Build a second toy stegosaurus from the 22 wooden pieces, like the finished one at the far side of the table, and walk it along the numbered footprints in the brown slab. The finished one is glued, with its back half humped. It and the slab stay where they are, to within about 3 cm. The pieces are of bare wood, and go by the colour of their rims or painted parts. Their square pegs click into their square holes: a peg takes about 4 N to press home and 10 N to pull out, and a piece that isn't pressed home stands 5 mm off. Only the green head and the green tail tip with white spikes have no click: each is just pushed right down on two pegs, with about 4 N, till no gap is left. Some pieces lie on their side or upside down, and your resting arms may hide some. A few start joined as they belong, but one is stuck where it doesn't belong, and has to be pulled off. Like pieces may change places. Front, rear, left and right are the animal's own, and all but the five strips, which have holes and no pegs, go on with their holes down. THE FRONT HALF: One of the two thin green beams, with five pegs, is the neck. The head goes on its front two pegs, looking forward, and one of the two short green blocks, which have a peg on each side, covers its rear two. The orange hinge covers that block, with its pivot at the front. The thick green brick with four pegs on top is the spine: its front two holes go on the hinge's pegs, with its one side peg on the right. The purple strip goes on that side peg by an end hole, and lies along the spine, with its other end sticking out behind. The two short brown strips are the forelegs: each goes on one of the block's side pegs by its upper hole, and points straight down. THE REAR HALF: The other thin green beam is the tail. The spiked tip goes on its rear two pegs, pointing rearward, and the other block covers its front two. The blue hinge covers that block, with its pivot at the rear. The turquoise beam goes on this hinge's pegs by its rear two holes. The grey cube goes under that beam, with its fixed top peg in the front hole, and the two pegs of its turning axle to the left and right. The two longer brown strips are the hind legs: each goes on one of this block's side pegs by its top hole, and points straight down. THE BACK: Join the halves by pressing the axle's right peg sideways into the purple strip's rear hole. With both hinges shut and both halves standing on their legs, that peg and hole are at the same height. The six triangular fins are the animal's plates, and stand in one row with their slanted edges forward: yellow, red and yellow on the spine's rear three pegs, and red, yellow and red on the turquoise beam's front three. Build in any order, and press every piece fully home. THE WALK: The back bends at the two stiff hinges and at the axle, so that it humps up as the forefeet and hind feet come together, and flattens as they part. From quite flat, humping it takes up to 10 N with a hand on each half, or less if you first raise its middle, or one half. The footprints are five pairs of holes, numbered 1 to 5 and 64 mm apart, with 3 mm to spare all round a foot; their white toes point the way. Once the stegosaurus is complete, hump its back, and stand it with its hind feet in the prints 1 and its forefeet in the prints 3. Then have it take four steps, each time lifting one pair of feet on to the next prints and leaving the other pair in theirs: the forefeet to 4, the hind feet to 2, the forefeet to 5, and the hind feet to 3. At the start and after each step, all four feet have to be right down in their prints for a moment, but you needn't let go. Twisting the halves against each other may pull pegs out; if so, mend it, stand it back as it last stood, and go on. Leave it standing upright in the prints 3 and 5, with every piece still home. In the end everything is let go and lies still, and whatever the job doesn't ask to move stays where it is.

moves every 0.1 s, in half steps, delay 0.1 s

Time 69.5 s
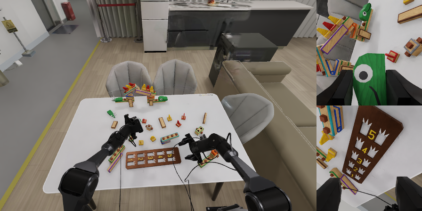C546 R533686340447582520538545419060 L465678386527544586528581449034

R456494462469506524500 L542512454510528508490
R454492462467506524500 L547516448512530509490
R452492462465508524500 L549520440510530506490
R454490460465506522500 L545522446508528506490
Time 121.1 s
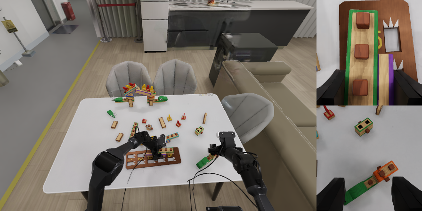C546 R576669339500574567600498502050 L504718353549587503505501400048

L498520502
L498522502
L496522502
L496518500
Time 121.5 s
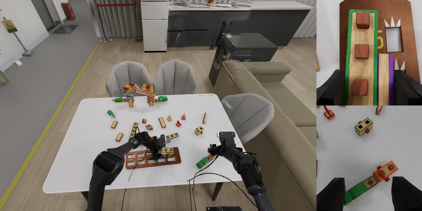C546 R576669339500574567600498502050 L504720353549587503505501400048

L496514500
L496510500
L496510500
L496510500
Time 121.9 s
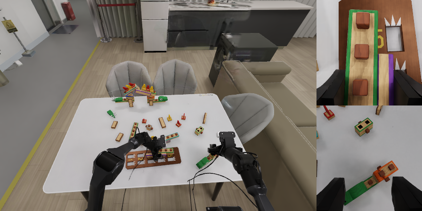C546 R576669339500574567600498502050 L504720353549587503505501400048

L498508500
L498506500
hold
hold
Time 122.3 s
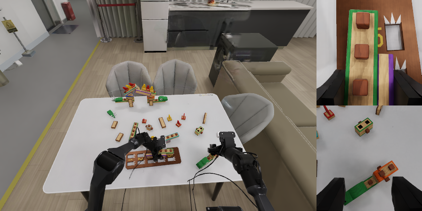C546 R576669339500574567600498502050 L504721353549587502504501400048

hold
L500500500498500500531
L500500500500500500531
L496494498498500500525
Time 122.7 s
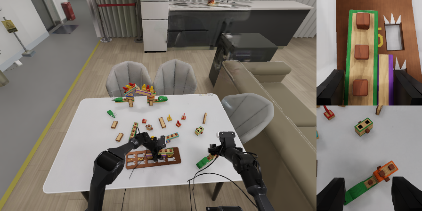C546 R576669339500574567600498502050 L504721353549587502504501400071

L492486498498500500506
L484474497
L478462497
L474456495
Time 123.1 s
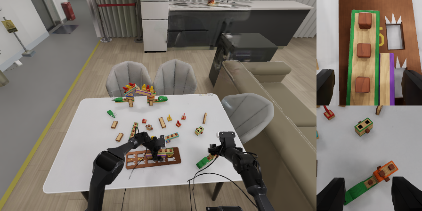C546 R576669339500574567600498502050 L503719354549587503505501400076

L474456493
L472444495498498502500
L470428498498496500500
L475408515500486492476
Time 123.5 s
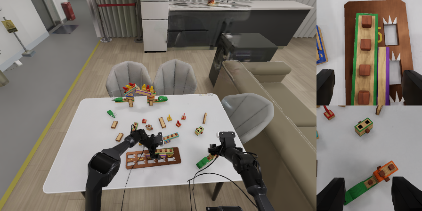C546 R576669339500574567600498502050 L499711354549587503505501400076

L480396531503476486476
L486412545505468480487
L489432554505462478500
L489458556505460476500
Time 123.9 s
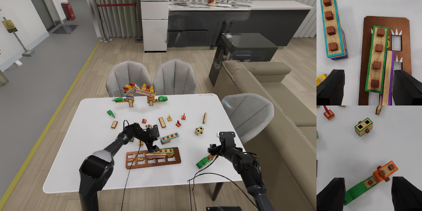C546 R576669339500574567600498502050 L497697359555583512519502402053

L487472563505458476500
L479490565507456478500
L475506565505454478500
L469528565505456482500
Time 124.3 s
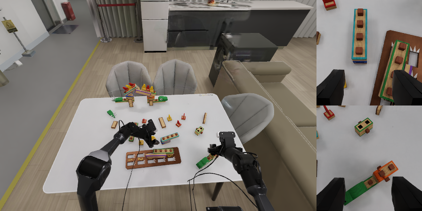C546 R576669339500574567600498502050 L494696368560575527541501409053

L465542562507458484500
L472536545504472492500
L476540535502478496500
L483538527502482496500
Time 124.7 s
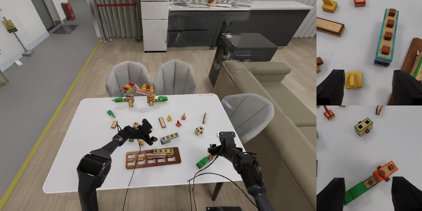C546 R576669339500574567600498502050 L490702375558571539557499418053

L485538523502486498500
L489538519502490500500
L493532516500492500500
L497526512
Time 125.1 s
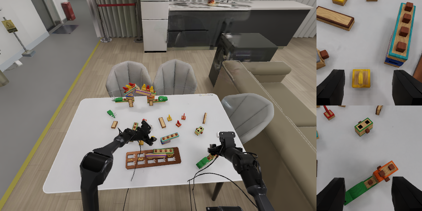C546 R576669339500574567600498502050 L488709378556570544562499422053

L500520508
L502516504
L504516504
L506514504
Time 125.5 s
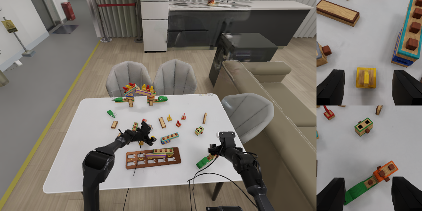C546 R576669339500574567600498502050 L488712380555571545564499423053

L506514504
L506508504
L504500502
L504494502
